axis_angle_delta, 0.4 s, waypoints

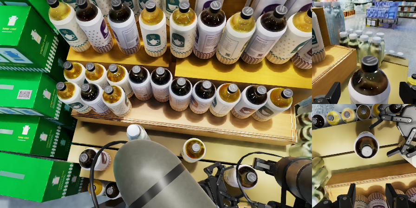R 325 -309 348, 15 -2 -99, 16 99 0, 49. L 281 -270 199, 40 -85 -34, -91 -42 0, 87. Camera 272 -45 966, 31 11 -95, 14 -99 -7

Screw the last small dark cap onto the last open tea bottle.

right position: 0.0 0.1 1.8; rotation: 0.87 0.08 0.49 0.1; gripper: 4.9
left position: -2.6 5.7 3.4; rotation: 0.40 -0.92 -0.01 0.1; gripper: 8.8
